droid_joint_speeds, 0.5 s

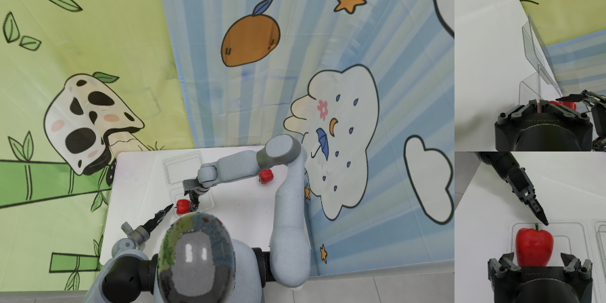R joints 27 81 -98 97 71 -24 -16, 332 131 77, -11 44 -89, 97 23 0, 85. L joints 114 -51 -34 -106 -94 19 20, 334 208 57, 74 -58 -34, 11 -41 91, 7. Camera -44 -47 1294, 48 -3 -88, -5 -100 0

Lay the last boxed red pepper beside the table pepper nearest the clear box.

[-0.14, 0.03, 0.05, -0.08, -0.09, -0.04, 0.01, 0.17, 0.00, 0.00, 0.00, 0.00, 0.00, 0.00, 0.00, 1.00]
